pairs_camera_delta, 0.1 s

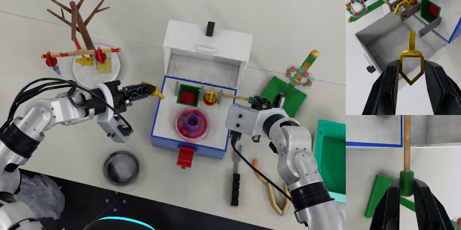R 178 -27 864, -18 -46 87, 16 -89 -43, 13. L -53 -51 809, 80 -24 55, -56 2 83, 26. Camera 946, 0 -31 -95

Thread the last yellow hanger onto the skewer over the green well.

R: position x=+0 y=+0 z=+0 rotation rx=-0.1 ry=+0.0 rz=+0.0 grip=-13 | L: position x=+16 y=-2 z=-10 rotation rx=+8.7 ry=-0.9 rz=+8.7 grip=-26
